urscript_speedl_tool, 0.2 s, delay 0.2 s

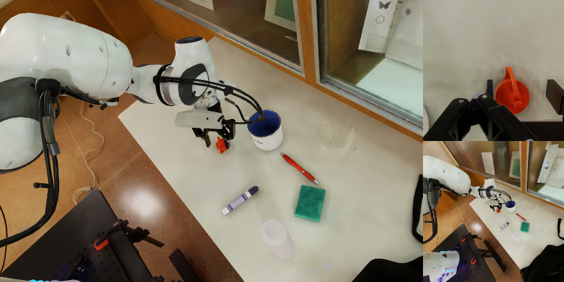R -229 706 486, -11 95 -28, -96 -3 28, 63. Camera 730, -28 78 56, 94 34 0

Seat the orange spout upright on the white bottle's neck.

speedl(in_tool([-0.001, 0.003, -0.001, -0.02, -0.01, -0.01]), a=5)
rq_move(111)
